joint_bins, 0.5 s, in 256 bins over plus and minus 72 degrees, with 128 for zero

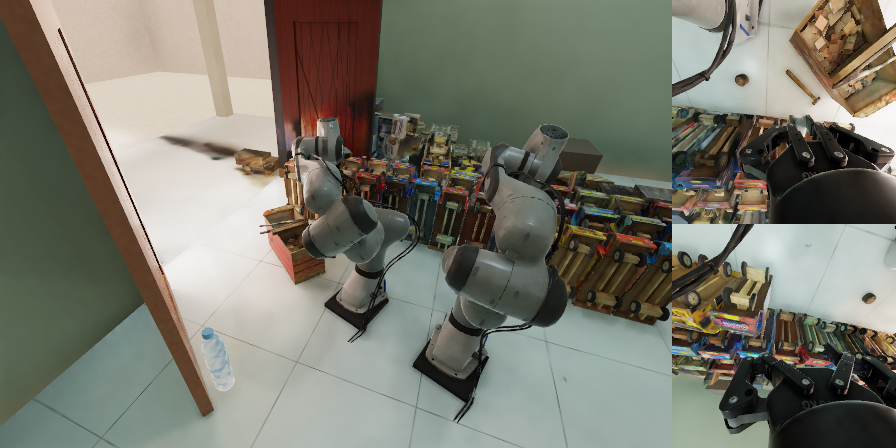R joints 12 -70 -6 -158 3 114 -21, 308 -144 432, 41 22 -89, -50 87 -2, 88. L joints 24 -74 39 -157 35 98 14, 100 484 334, 17 7 -98, -43 90 -1, 24. Camera -813 -302 980, 63 53 -56, 65 -76 0

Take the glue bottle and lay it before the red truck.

163 148 131 139 139 126 101 135 100 124 125 130 119 122 161 0
